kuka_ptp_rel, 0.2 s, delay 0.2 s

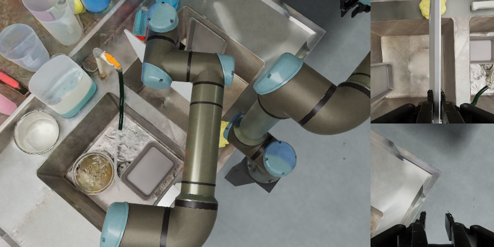R joints -2 -84 87 -94 -90 -211, 117 -790 576, 0 0 -100, -86 -50 0, 31. L joints 32 -65 64 -89 -91 -55, 470 -248 575, -2 -1 -100, 4 100 -1, 10. Camera 171 46 1575, 14 -17 -98, -78 -63 0

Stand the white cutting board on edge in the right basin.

R: GRIP(31.2)
L: PTP_REL {A1 -0.02, A2 -0.09, A3 0.08, A4 0.05, A5 -0.02, A6 -0.03}
L: GRIP(0.0)
